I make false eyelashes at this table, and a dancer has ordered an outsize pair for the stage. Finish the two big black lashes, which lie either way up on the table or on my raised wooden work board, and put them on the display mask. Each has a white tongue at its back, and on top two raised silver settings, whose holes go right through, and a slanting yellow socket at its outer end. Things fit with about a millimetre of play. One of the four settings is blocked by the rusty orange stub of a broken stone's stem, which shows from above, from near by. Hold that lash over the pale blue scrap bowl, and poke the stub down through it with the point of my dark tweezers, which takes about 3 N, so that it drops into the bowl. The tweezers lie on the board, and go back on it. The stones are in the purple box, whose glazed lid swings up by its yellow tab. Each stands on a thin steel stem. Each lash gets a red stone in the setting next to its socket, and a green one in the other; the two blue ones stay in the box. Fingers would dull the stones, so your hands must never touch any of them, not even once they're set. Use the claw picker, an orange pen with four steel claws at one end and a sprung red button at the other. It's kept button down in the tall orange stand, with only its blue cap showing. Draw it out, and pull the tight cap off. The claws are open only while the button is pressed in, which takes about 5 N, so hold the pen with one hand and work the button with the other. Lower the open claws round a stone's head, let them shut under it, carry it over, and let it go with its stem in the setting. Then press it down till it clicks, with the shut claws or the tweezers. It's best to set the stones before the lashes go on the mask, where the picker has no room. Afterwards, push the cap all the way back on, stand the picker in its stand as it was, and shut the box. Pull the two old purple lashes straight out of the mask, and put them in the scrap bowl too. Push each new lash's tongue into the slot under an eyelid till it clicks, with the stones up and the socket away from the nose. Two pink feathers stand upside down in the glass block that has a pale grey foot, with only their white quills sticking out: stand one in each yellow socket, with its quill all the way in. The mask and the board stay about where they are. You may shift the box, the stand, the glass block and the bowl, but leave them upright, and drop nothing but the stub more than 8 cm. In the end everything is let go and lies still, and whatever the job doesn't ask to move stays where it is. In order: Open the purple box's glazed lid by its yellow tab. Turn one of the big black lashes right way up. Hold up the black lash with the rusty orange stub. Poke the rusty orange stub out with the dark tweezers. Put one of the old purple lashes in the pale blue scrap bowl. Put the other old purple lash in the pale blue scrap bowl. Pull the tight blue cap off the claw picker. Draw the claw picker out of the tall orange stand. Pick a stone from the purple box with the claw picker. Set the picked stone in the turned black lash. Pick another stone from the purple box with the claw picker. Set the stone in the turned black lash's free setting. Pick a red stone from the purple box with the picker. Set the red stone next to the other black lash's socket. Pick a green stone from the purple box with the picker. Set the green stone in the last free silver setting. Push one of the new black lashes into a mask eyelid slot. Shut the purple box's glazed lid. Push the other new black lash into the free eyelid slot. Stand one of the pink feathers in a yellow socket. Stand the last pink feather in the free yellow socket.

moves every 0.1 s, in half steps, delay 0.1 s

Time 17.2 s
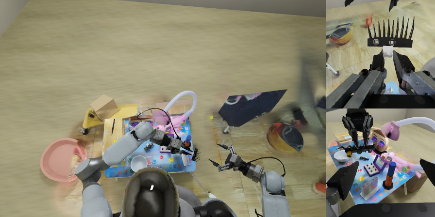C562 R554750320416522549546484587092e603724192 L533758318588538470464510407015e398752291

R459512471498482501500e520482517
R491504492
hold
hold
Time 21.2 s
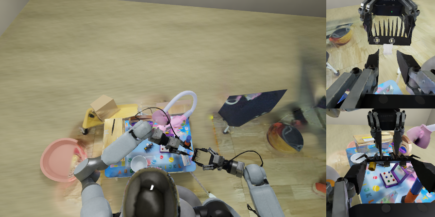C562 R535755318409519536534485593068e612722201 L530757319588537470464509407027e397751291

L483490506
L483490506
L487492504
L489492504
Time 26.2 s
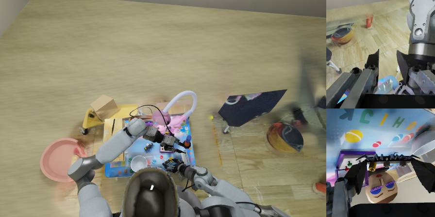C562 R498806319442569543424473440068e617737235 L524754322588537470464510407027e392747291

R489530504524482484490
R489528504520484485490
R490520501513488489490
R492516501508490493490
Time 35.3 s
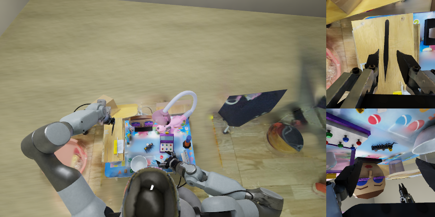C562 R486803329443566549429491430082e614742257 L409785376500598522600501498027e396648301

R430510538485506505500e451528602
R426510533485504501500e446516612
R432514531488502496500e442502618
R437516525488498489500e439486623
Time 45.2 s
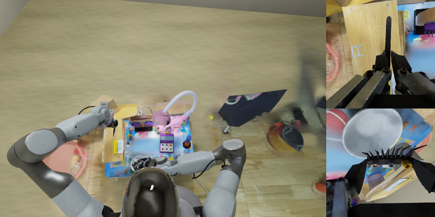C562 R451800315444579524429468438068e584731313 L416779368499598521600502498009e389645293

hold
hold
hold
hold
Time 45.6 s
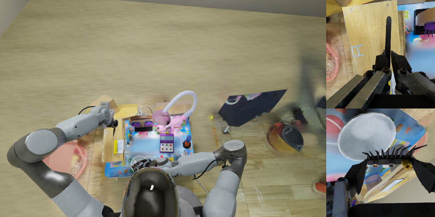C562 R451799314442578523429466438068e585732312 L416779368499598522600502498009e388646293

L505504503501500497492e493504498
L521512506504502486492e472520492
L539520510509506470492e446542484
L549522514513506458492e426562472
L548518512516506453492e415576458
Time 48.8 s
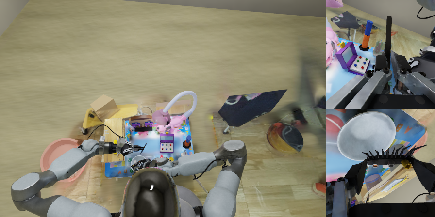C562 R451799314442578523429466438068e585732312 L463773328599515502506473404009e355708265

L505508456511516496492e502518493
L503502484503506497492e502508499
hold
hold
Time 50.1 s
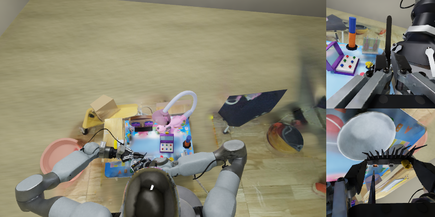C562 R451799314442578523429466438068e585732312 L463778319599512493495480402009e356713264

L496512499
L495512497
L494514496
L494516496
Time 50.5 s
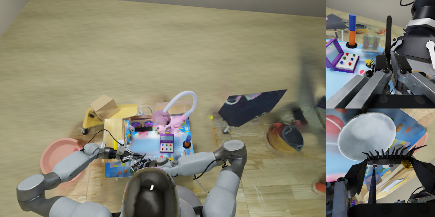C562 R451799314442578523429466438068e585732312 L462780319599512493495480402009e356714265

L495516497
L495514497
L497510497
L499504498
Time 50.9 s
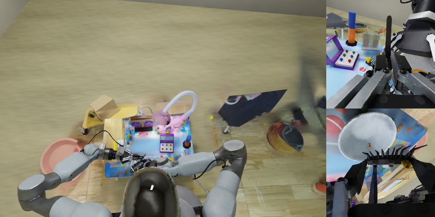C562 R451800314442578523429466438068e585732312 L461782319599512493495480402009e356714265

L505486503
L513468506
L522442510
L528426514
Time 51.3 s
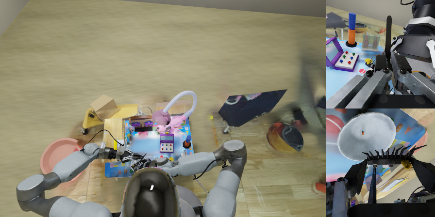C562 R451799314442578523429466438068e585732312 L462779319599513493495479402009e356713264

L518450509
L507480502
hold
hold
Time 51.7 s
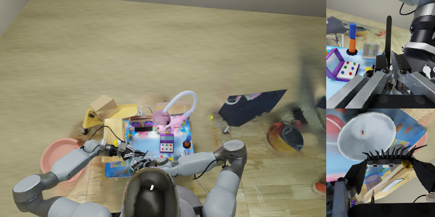C562 R451799314442578523429466438068e585732312 L465771321599512493495480402009e355711264

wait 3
L501498508496496501492e500496500
L504496530490490503492e501490510
L503494560483484506492e503482522
L501498586476476510492e507472535
L491504608469470514492e509458541
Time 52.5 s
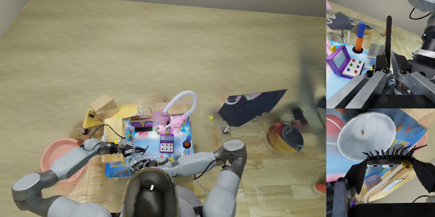C562 R451799314442578523429466438068e585732312 L466770329599515501506469405009e356708266

L475510616464466520492e511446545
L457516619464462524492e512434544
L437520615461460530492e515424539
L416522603460460532492e515418533
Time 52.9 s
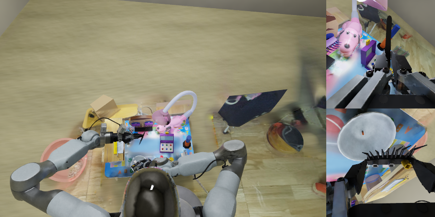C562 R451799314442578523429466438068e585732312 L460772353592533521536448422009e358696274

L399512590462462531492e516412524
L383506572464462533492e517410513
L379492554468464531492e518414503
L383482536473468526492e515422495
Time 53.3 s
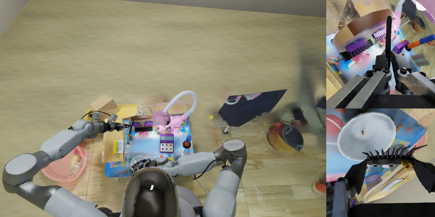C562 R451799314442578523429466438068e585732312 L440774369574560531567442454009e361679279

L399478525480474521492e515434493
L421480515486480515492e512450492
L452484507492488509492e506470494
L478494505497494505492e503488497
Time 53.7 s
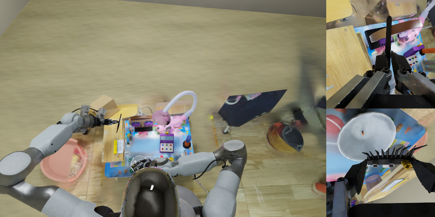C562 R451799314442578523429466438068e585732312 L422771373560573533580446475009e363667277

L495498504
hold
hold
hold
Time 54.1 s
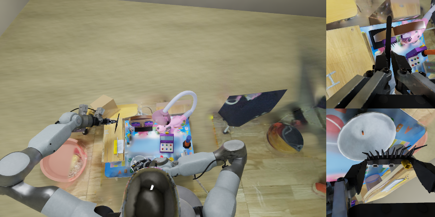C562 R451799314442578523429466438068e585732312 L420770374558574534581447477009e364666277

L503504503499500503492e508494510
L501520508494498513492e522482529
L497540516491494524492e542468550
L491552518488490533492e564456565
L477558512485488543492e578452571
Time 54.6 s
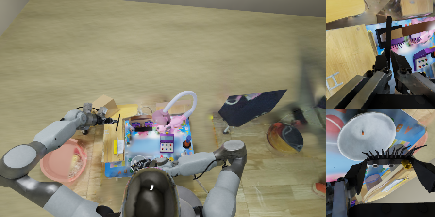C562 R451799314442578523429466438068e585732312 L420776376547582532588456482009e370661284

L465554503485488549492e591452571
L457544497486488549492e595456564
L453530492487488544492e588464551
L455516492491490537492e571474538
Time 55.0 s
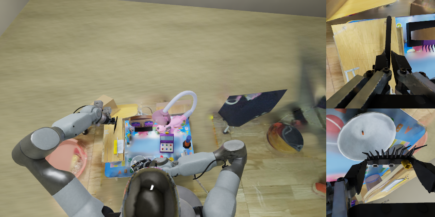C562 R451799314442578523429466438068e585732312 L413786377514596525599487495009e387652297

L471506495495496523492e545484521
L489502497499498509492e517494507
L496500501
hold
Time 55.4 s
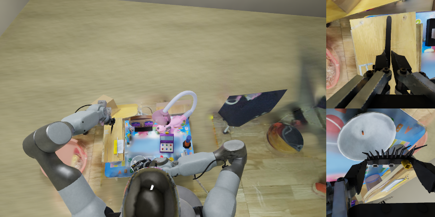C562 R451799314442578523429466438068e585732312 L409788376499598522600501499009e396649302

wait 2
R499506517503502497490e492506501
R499520561509510489490e475524502
R502536615512522479490e453546499
R507546651515532474490e435564494
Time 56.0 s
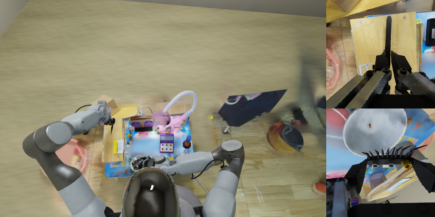C562 R451802322448580529425473440068e581735312 L409788376499598522600501499009e396649302

R522550663513538470490e424572485
R538554648506540467490e421574477
R549552619500538468490e424566474
R548546581496532476490e441552475
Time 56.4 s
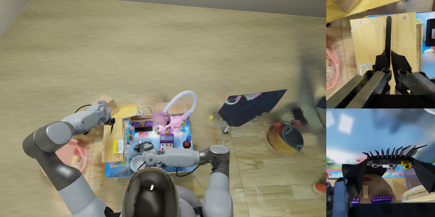C562 R457811352477586546409497460068e567748309 L409788376499598522600501499009e396649302

R537534543495522485490e464532480
R516518516498510492490e484514490
R503506503
hold
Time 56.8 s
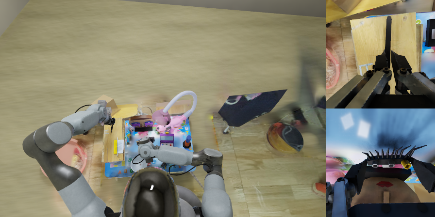C562 R462816360491588546404505472068e560754306 L409788376499598522600501499008e396649302

R503502501
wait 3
R502514499 L500512500
R502528499 L500524500
R503530497 L501526497
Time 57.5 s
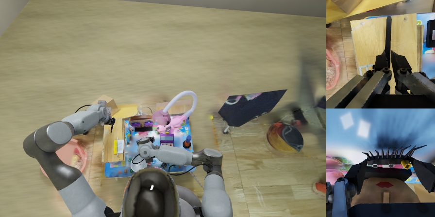C562 R462818361491588546404505472068e559754306 L409789377499597522600501499008e396650302

R503524497e507490508 L502518499
R501514497e506484513 L503510501
R505510503 L502510499e485514499
R503506501500498500515 L502506499500502500514e487512498
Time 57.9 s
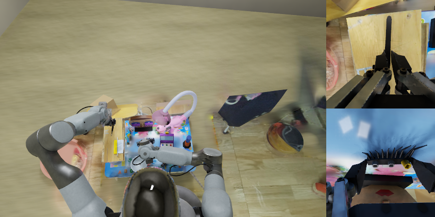C562 R462822360491588546404505472068e560754307 L409792377499597522600501499008e396652304

R503504501500498500515 L499502498500500500510
R503500501500500500512 L499500498498500501507
hold
hold
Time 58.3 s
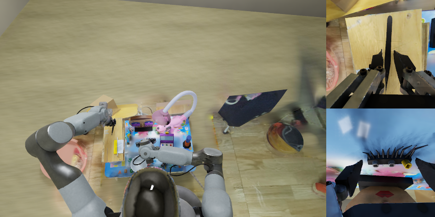C562 R462822360491588546404505471081e560753307 L409793377499598522600502499017e395653304

hold
hold
R503470495 L501482497
R503440491 L500460500
R497410497503498501489 L499440503502500499540
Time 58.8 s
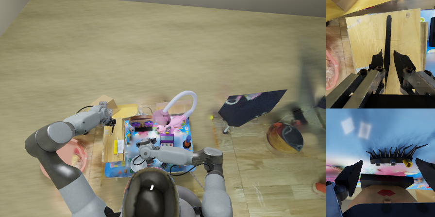C562 R463819359492589545404506472082e560752308 L409791377499598521600501499017e395652303

R496400499503498501489e505450542 L497434499502500499540
R494436502501500502492e505458534 L496460495500500500540
R496474508 L499488496500500500526
L498504494498500501515
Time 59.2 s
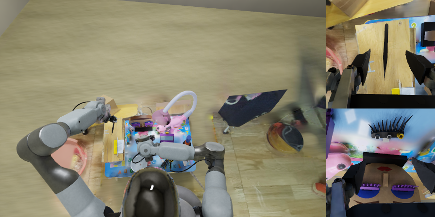C562 R463804359491588546404505472071e561746313 L409780377499597523600501498059e394646298

L496502495498500501507
L497502497
hold
hold
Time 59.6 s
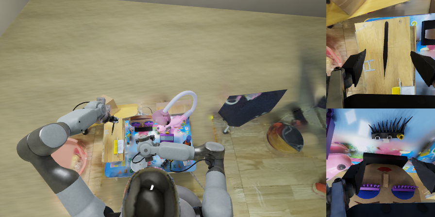C562 R463804359491588546404505472071e561745314 L409781377499598522600501498070e394646298

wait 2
R496498499503500501500e502492506
R488490502505500503500e499470521
R482480508508502504500e493440542
R485470520512506504500e487412557
R498468532516510503500e485390562
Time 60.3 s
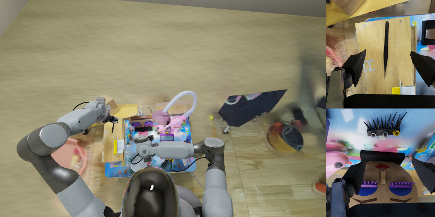C562 R460802360490587549403503474071e560737319 L409781377499598522600501498070e394646299

R517468545519512500500e485378556
R534464558523514499500e486376547
R546464563523516499500e490386533
R547466558518512498500e492408521
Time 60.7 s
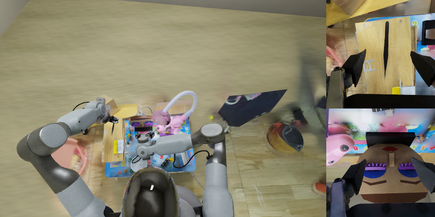C562 R464796370494579561401504485071e557715329 L409781377499598522600501498070e394646299

R530476539512506498500e495442510
R514488517506504500500e497476503
hold
hold
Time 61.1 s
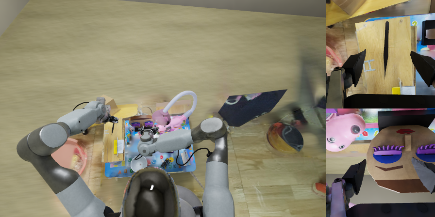C562 R469792376498575566401506491071e556704332 L409781377499598522600501498070e394646299

hold
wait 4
R498516513
R496530527
R501526523
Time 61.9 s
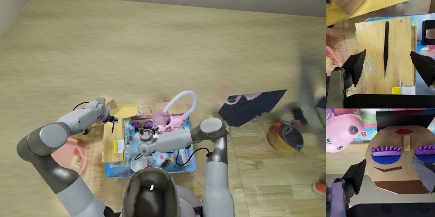C562 R469794377497575566401505490071e556705332 L409781377499598522600501498070e394646299

R502520520
R498520520
R501514515
R501510510
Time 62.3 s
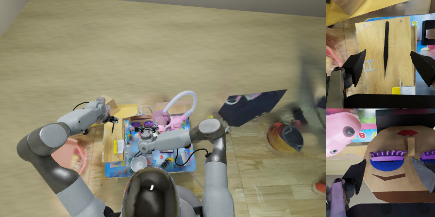C562 R469798381498575566401505491071e555707332 L409781377499598522600501498070e394646299

R499510509
R501510508
R501508508
R499506504499498498495
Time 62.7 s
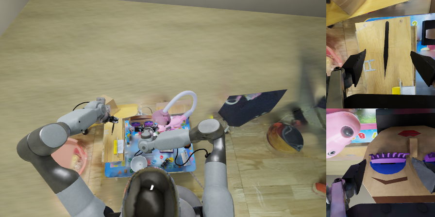C562 R469799383498575566401505491071e554708332 L409781377499598522600501498070e394646299

R501504502499498498495
R501502502500500500494
R501500502500500500494
R501500502500500500494
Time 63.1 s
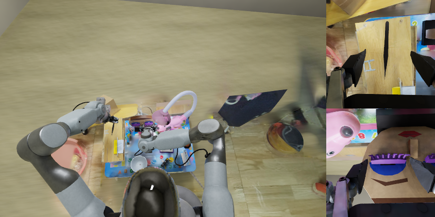C562 R468800383498575566401506490065e554708332 L409781377499598522600501498070e394646299

R501502502500500500494
R501502502500500500494
R501500502500500500494
R501500502500500500494
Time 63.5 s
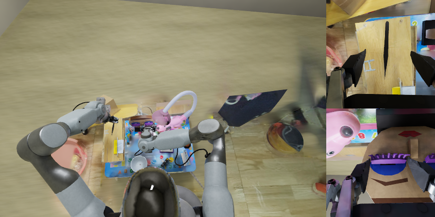C562 R468800383498575566401506490058e554708332 L409781377499598522600501498070e394646299

R500502500500500500494
R500502500500500500494
R501500502500500500495
R500500500500500500495
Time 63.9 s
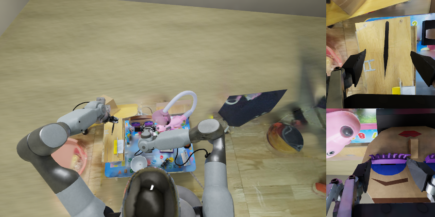C562 R469800383498575566401506490055e554708332 L409781377499598522600501498070e394646299

R501502496500500500507
R501502491
R502500487
R502502487
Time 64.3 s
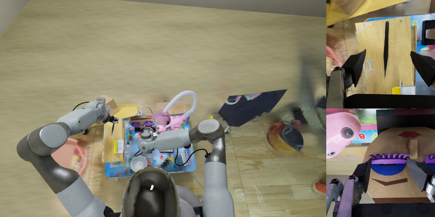C562 R469800382498575566401506490055e554708332 L409781377499598522600501498070e394646299

R502502487
R501502491
R501502496
hold
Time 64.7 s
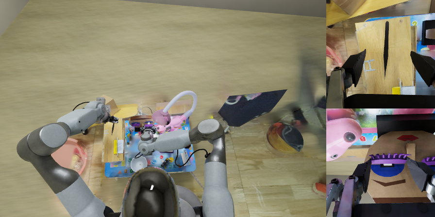C562 R469800380498575566401506490055e554708331 L409781377499598522600501498070e394646299

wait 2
R501500497
R502500493503500501500
R501500489
R502502487
R501500489
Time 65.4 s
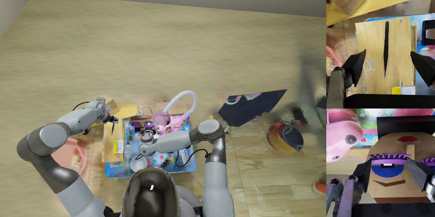C562 R469800379498574567401505490055e555708331 L409781377499598522600501498070e394646299

R501500489
R503502489
R502502487
R502500487
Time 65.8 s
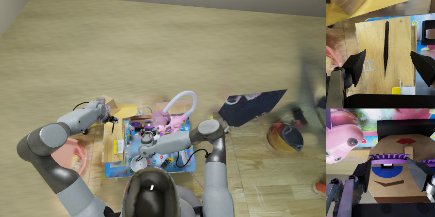C562 R469800376497574567401505490055e555708331 L409781377499598522600501498070e394646299

R500500487
R501500489
R500500494e492490502
Re492490502
